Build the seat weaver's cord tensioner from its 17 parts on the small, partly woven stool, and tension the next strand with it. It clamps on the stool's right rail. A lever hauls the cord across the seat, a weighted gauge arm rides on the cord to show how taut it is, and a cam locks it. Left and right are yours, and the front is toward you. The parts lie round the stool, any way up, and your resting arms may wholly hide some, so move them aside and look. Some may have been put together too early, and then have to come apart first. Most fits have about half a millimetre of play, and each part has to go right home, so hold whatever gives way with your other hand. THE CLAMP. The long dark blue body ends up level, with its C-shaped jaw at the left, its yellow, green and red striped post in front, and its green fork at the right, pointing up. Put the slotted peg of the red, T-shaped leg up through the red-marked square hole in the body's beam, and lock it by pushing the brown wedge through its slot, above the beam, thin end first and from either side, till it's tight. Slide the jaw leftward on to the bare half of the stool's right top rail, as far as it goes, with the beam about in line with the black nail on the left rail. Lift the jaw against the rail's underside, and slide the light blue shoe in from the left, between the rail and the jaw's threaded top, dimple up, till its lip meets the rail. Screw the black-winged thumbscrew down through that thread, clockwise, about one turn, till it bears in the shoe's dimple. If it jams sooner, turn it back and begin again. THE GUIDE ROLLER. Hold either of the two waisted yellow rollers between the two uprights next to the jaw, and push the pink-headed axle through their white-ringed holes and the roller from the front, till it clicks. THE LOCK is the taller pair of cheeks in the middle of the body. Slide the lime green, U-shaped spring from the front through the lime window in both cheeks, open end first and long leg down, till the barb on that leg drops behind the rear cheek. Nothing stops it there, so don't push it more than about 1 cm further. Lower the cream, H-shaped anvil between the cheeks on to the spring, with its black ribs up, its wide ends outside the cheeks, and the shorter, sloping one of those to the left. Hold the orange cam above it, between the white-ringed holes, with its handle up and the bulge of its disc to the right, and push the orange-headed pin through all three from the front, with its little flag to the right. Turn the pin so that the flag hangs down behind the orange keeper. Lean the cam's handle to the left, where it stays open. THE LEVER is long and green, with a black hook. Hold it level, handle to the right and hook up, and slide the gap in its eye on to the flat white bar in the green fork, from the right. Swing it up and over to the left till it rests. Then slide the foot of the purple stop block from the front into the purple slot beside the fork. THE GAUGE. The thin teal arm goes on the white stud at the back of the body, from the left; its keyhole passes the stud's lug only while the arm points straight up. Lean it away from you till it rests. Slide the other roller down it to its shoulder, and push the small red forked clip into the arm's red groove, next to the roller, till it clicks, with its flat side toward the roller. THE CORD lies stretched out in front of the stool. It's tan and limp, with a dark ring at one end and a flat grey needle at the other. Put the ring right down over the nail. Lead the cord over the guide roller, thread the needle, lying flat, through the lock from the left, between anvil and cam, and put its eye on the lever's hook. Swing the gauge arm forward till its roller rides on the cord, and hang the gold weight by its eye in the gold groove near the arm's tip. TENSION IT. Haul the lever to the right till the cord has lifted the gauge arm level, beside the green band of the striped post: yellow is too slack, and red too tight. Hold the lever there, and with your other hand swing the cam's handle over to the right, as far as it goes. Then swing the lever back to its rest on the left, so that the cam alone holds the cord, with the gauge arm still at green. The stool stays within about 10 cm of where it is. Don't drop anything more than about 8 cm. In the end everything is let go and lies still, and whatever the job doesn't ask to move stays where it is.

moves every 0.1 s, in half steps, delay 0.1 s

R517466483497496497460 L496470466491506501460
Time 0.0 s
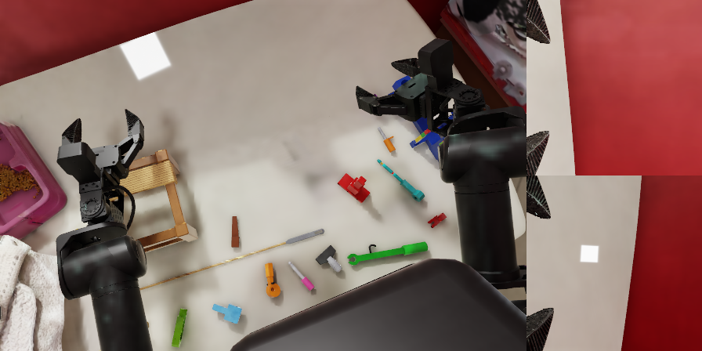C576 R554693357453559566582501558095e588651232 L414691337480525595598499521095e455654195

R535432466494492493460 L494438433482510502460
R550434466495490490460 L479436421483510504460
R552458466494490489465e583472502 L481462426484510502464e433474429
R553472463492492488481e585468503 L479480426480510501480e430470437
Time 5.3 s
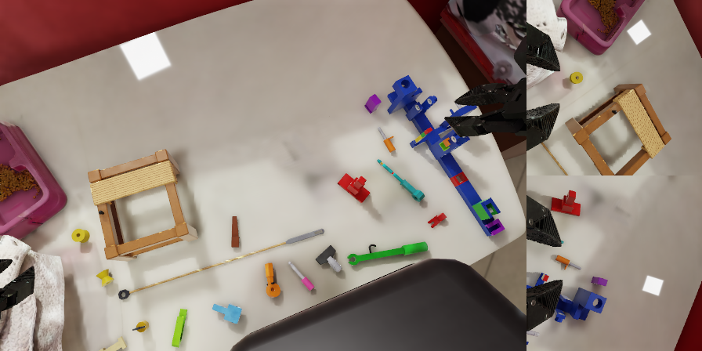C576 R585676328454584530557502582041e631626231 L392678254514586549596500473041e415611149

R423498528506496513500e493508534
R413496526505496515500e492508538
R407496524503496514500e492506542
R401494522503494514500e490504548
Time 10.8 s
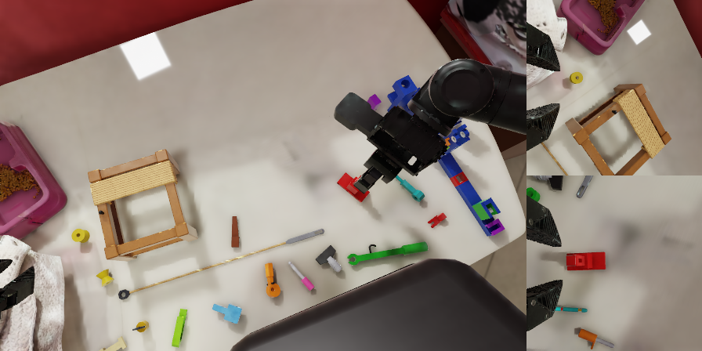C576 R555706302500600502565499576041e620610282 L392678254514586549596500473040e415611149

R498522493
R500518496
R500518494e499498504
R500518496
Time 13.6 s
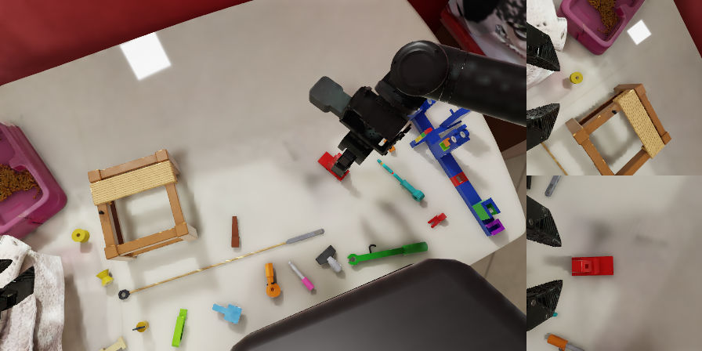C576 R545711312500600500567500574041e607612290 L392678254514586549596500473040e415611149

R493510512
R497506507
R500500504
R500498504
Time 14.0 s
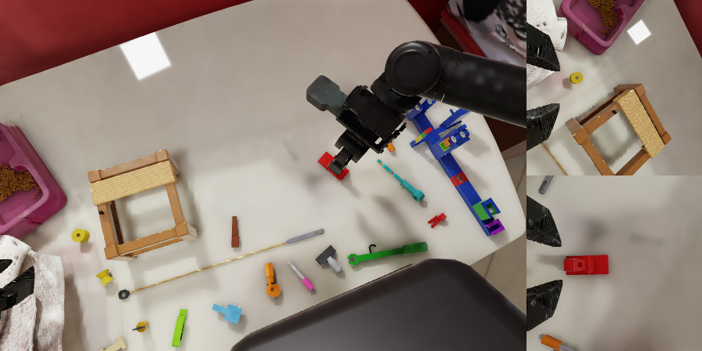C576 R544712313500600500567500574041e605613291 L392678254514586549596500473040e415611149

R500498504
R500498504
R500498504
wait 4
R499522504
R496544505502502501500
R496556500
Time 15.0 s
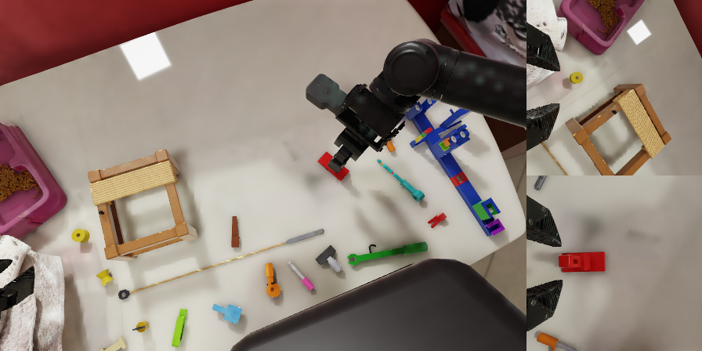C576 R543716316500600502567499574041e604614291 L392678254514586549596500473040e415611149

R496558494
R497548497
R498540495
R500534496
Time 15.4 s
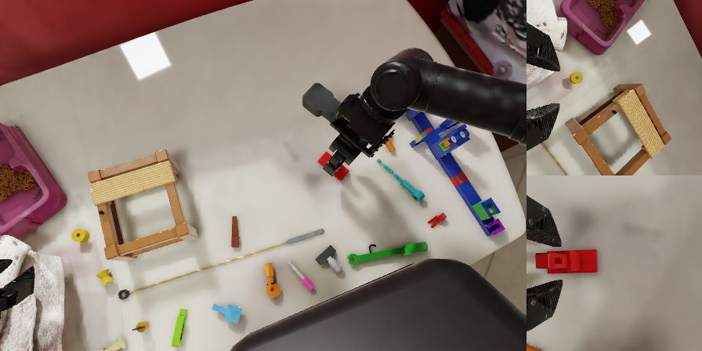C576 R543725316500600502567499574041e601618290 L392678254514586549596500473040e415611149

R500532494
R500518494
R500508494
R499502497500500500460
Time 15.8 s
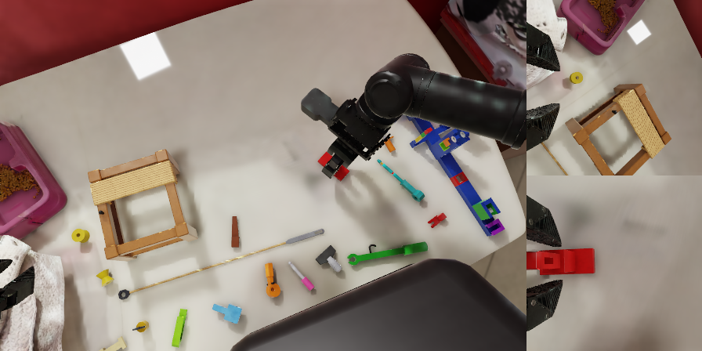C576 R543729316500600502567499574041e599619290 L392678254514586549596500473040e415611149

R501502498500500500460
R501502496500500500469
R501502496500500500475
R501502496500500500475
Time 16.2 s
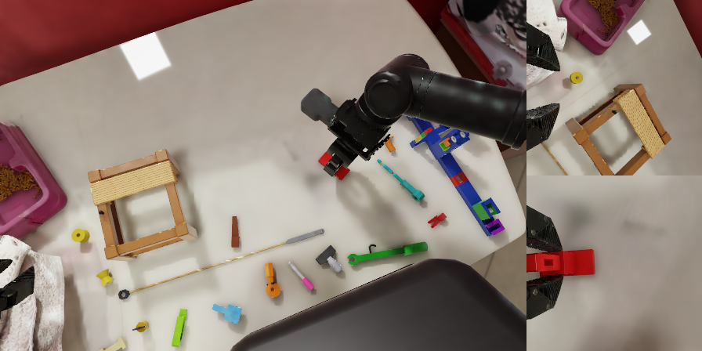C576 R543729316500600502567499574026e599619290 L392678254514586549596500473040e415611149

R501502498500500500475
R501482498
R501462498
R499448504
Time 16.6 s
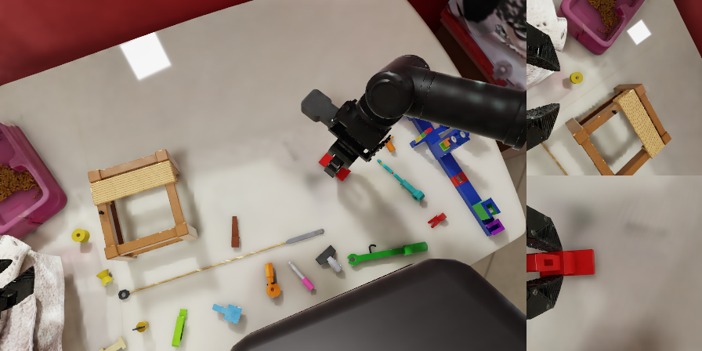C576 R543726314500600501567499574026e601618290 L392678254514586549596500473040e415611149

R498444510
R499464508
R499486508
R498496506
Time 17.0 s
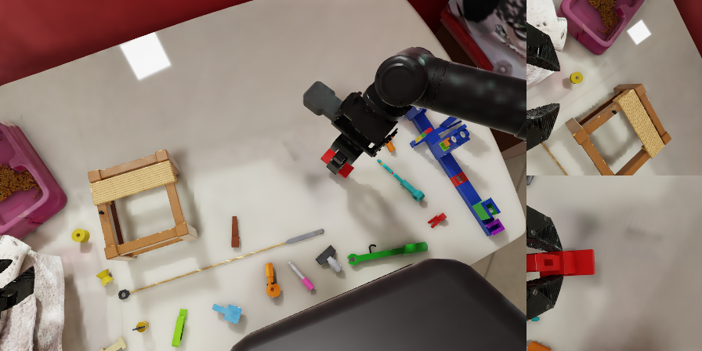C576 R543720315500600502567499574026e603616290 L392678254514586549596500473040e415611149

R498496506
R499496504
R499496504
R499496504
R499498504
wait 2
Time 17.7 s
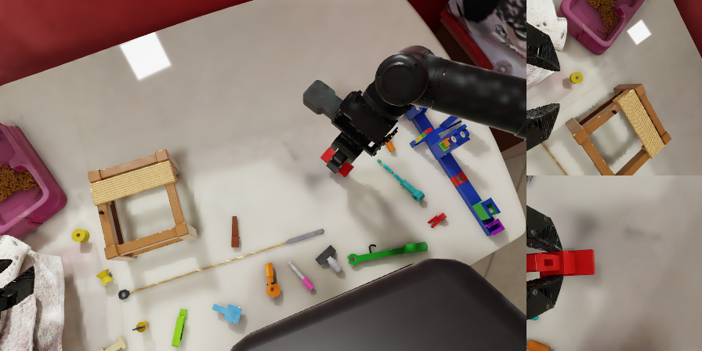C576 R543719315500600502567499574026e603616290 L392678254514586549596500473040e415611149

hold
R487474501500510500490
R472448500500522500490
R455464504501530503490
R450490502499532502490
R446510494497532501490
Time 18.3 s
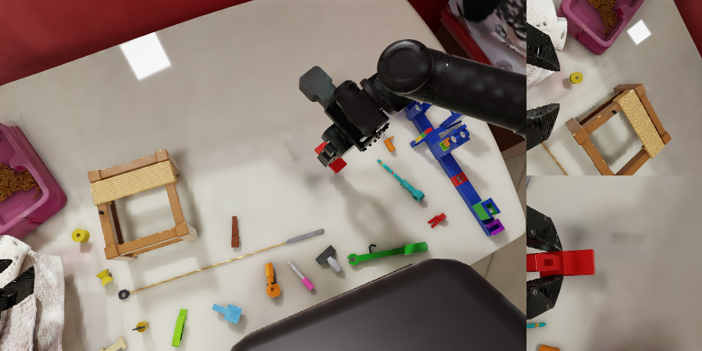C576 R537712316500600502579499561026e602616291 L392678254514586549596500473040e415611149

R443514493499532502490
R443520491497532501490
R442524490497532501490
R456538492497524501490
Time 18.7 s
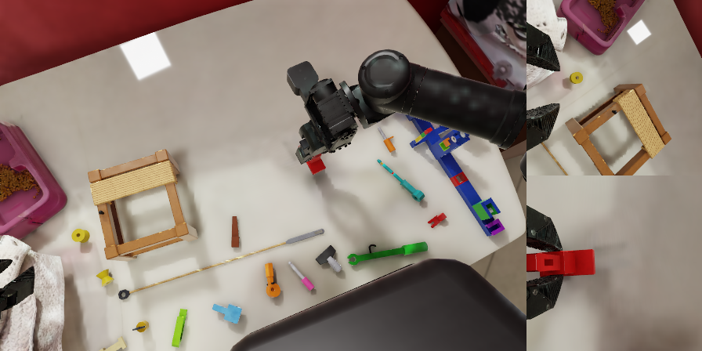C576 R526715317500600502591499541026e596621290 L392678254514586549596500473040e415611149

R472544489497514501490
R485542494498512499490
R486534492500510500490
R492524493
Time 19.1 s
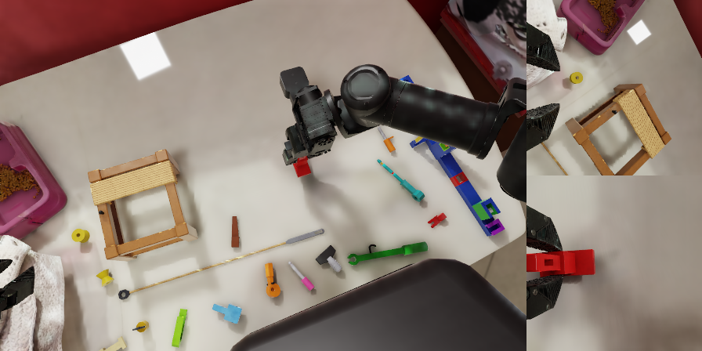C576 R520722316499600502596500530026e591625288 L392678254514586549596500473040e415611149

R497522492
R500522496
R501520496
R502518494
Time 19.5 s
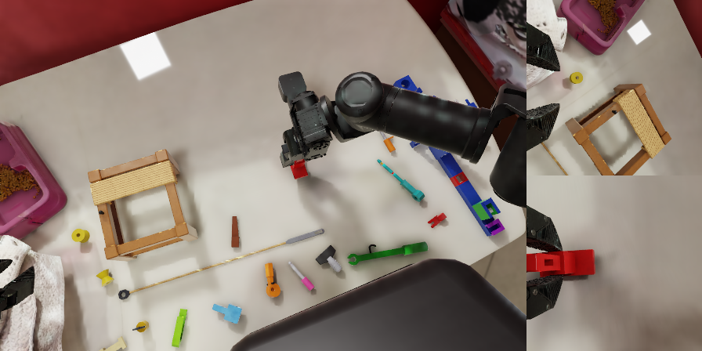C576 R519726316499600502596500528026e589627287 L392678254514586549596500473040e415611149

R501518496
R500520496
R501516496
R502508494
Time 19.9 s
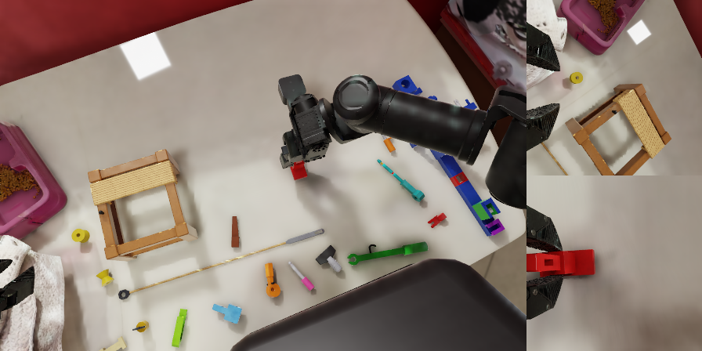C576 R519729316499600502596500528026e588628287 L392678254514586549596500473040e415611149

R502504494
R501504496
R501504496
R501504496
R501502496
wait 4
R501502498498500499515
R501502498498500499515
R501500498500500500513
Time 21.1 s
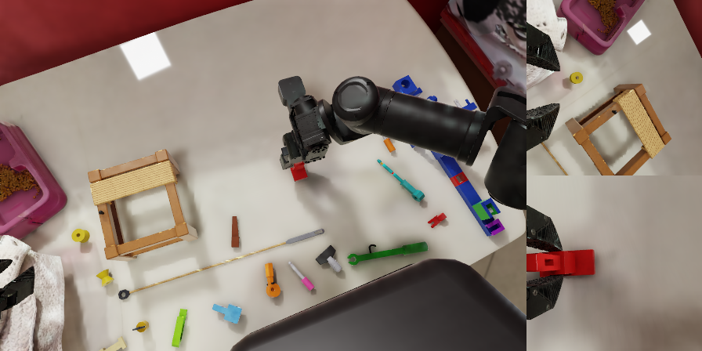C576 R520729315500600501596500528034e587628287 L392678254514586549596500473040e415611149

R497496503499500502506
R499498504
R500498506
R497496503
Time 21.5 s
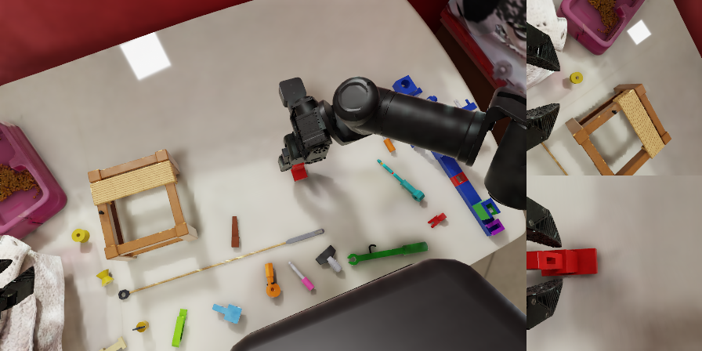C576 R519729315499600501596500528039e588628287 L392678254514586549596500473040e415611149

hold
R499478502
R500458504503500499500
R500438506
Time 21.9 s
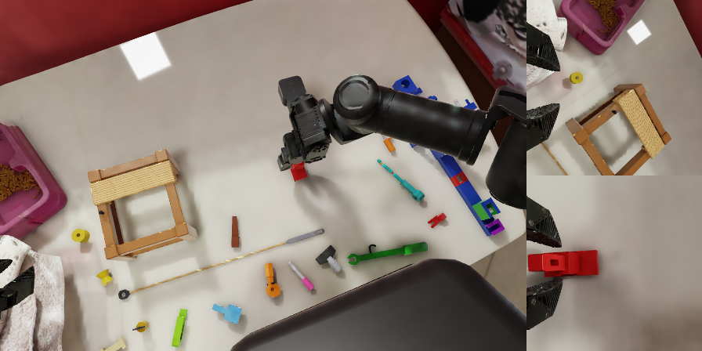C576 R519727315500600501596500528039e588627287 L392678254514586549596500473040e415611149

R499430502
R500456504
R500486504
hold
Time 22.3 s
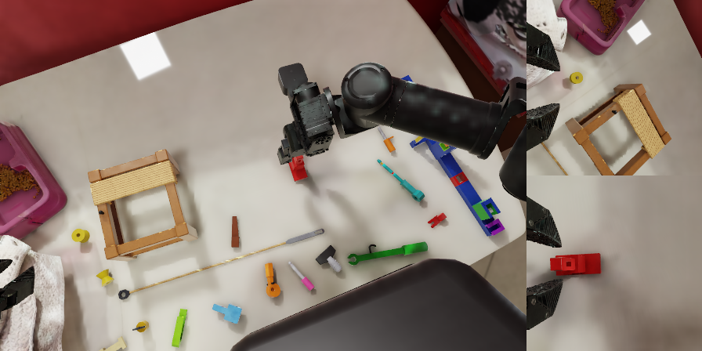C576 R519716316499600502596500529039e592625288 L392678254514586549596500473040e415611149

hold
hold
R498456493502492505540
R492412486505484510540
R484398485511476515540
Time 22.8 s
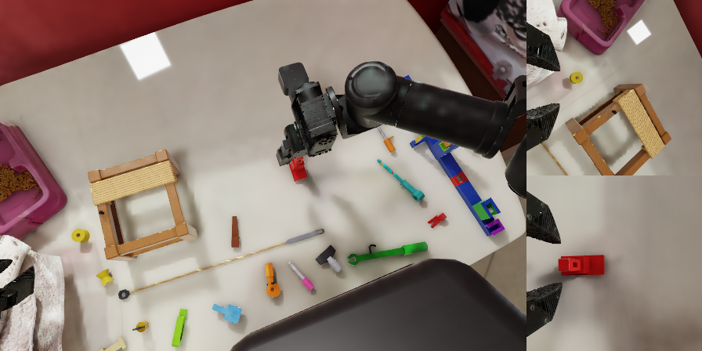C576 R519711314497600502595502532056e595623288 L392678254514586549596500473040e415611149

R480406479512472518526
R479422471512470518515e541460510
R477436470512470518507e536462507
R479452471515468517500
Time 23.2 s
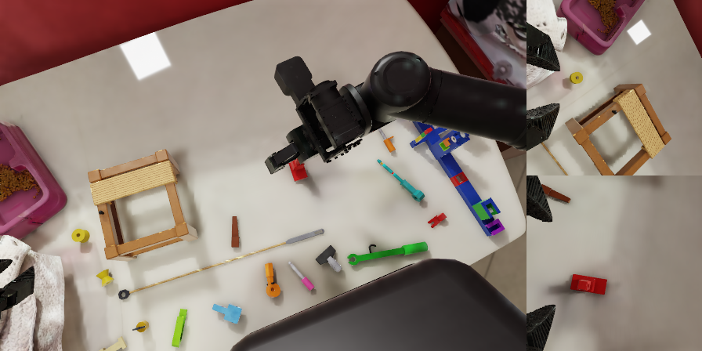C576 R513692307482598509584511553092e604617289 L392678254514586549596500473040e415611149

R476462467514468518500
R477472465512470518500
R478482462511470517500
R477494459511468517500
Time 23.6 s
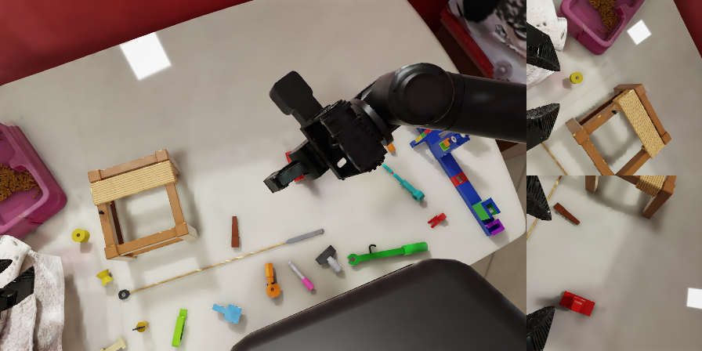C576 R509686302468594512570515570092e608614288 L392678254514586549596500473040e415611149

R477500459511470517500
R478510457511470517500
R476518456511470517500
R477530455511470517500
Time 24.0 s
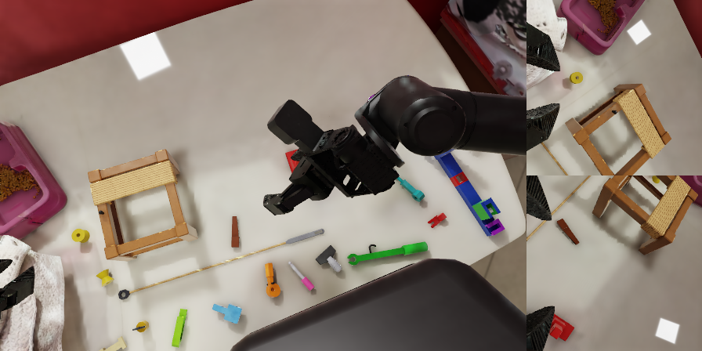C576 R503686294453588512551516585092e611615285 L392678254514586549596500473040e415611149

R478540453509468516500
R480552452507470516500
R479560455509472514500
R490546464505482508500
